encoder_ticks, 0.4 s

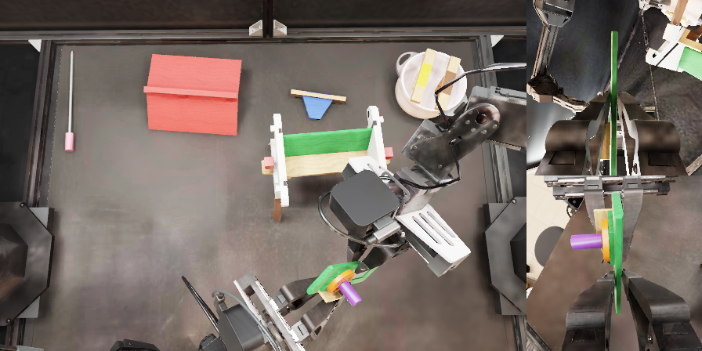R joints -23 -8 25 48 71 -66, -5 -109 225, -62 39 -69, 76 53 -38, 5. L joints -23 27 16 -65 -67 21, -30 -88 204, 58 -82 4, 76 52 -38, 5. Camera 4 -1 705, 20 1 -98, -1 -100 -1
1783,1960,2328,2592,2859,1301,5,1787,2350,2230,1313,1289,2286,5

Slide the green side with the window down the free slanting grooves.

1786,1959,2329,2592,2857,1302,0,1788,2352,2230,1318,1285,2279,16
